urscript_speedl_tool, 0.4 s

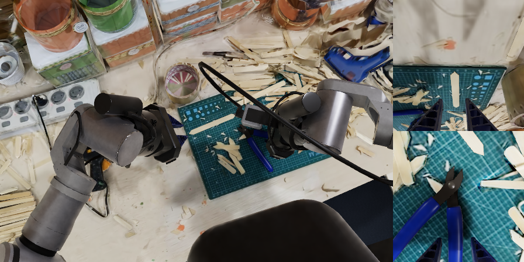R 164 1097 218, -30 95 8, 26 0 96, 31. L -33 1060 214, 40 90 17, -39 0 92, 25. Camera 1119, 0 98 20, 100 0 0

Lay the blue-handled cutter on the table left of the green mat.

speedl(in_tool([0.001, 0.000, 0.006, 0.00, 0.01, 0.00]), a=5) # right
rq_move(255) # right
speedl(in_tool([0.074, -0.003, -0.119, 0.00, 0.00, 0.00]), a=5) # left
rq_move(191) # left
